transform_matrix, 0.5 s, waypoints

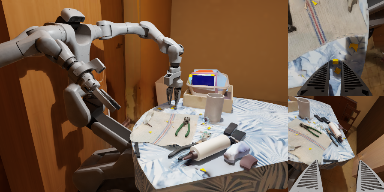R 369 -271 191, 76 0 -65, 30 -89 34, 119. L 507 238 36, 1 1 -100, -96 27 0, 37. Camera 729 -915 510, -32 88 -34, 94 34 0
right matrix: 0.581 0.301 0.756 0.369 0.456 -0.890 0.003 -0.271 0.674 0.343 -0.655 0.191; gripper: 0.119
left matrix: -0.270 -0.963 0.006 0.507 -0.963 0.270 0.006 0.238 -0.007 -0.004 -1.000 0.036; gripper: 0.037

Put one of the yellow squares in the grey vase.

left matrix: -0.271 -0.963 -0.002 0.508 -0.963 0.271 0.006 0.237 -0.005 0.004 -1.000 0.034; gripper: 0.038
